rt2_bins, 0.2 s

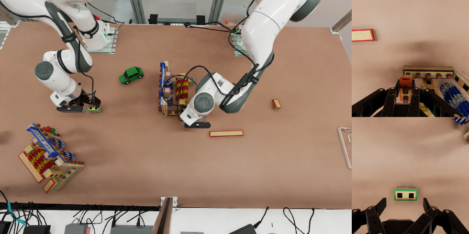R 487 -458 70, 0 0 -100, -2 -100 0, 87. L 515 121 83, -26 1 -97, -1 -100 -1, 32. Camera 839 24 935, -32 0 -95, -1 100 0

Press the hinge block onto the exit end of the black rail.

0 128 128 128 128 128 128 1 128 128 127 128 128 128 255
